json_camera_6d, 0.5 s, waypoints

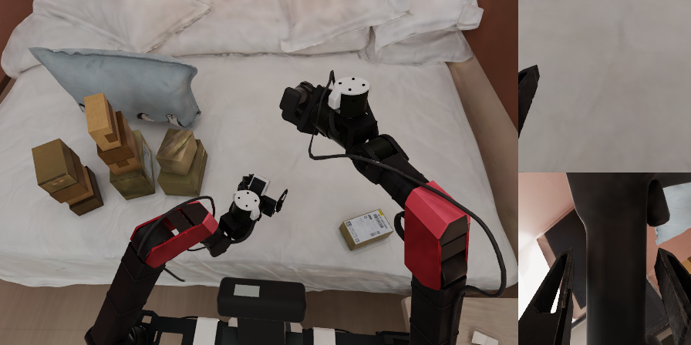R 91 -173 675, -44 -58 68, -39 81 43, 44. L 27 35 848, 44 -56 70, 88 42 -22, 99. Camera 919, -2 -52 -85
{"right": {"position": [0.091, -0.173, 0.675], "rotation": [0.807, 0.073, 0.586, -0.389, 0.812, 0.435], "gripper": 0.044}, "left": {"position": [0.027, 0.035, 0.848], "rotation": [0.172, -0.711, -0.682, 0.882, 0.420, -0.216], "gripper": 0.099}}

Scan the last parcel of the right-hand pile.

{"right": {"position": [0.091, -0.173, 0.675], "rotation": [0.807, 0.072, 0.586, -0.388, 0.813, 0.434], "gripper": 0.000}, "left": {"position": [-0.155, -0.049, 0.844], "rotation": [-0.010, -0.690, -0.723, 0.999, -0.036, 0.021], "gripper": 0.101}}
